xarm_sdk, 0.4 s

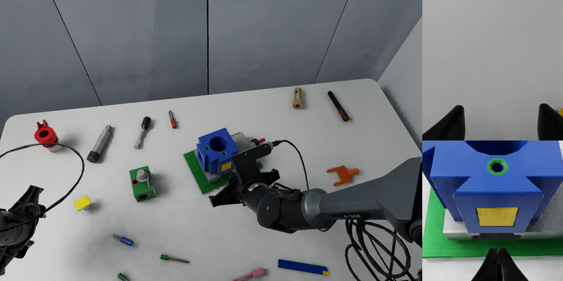R 316 -48 68, 68 19 -71, 28 -96 0, 0. L 248 396 91, 31 11 -95, 89 -40 24, 52. Camera 10 48 710, 55 -8 -83, -14 -99 0
right.set_servo_cartesian([316.3, -48.2, 68.2, 179.6, -44.7, 16.6])
right.set_gripper_position(0)
left.set_servo_cartesian([248.3, 396.0, 90.5, 165.8, -12.8, 69.2])
left.set_gripper_position(445)

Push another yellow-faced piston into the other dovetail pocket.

right.set_servo_cartesian([316.3, -47.9, 68.3, 179.6, -44.7, 16.6])
left.set_servo_cartesian([247.6, 388.5, 86.4, 167.9, 0.7, 85.3])
left.set_gripper_position(441)
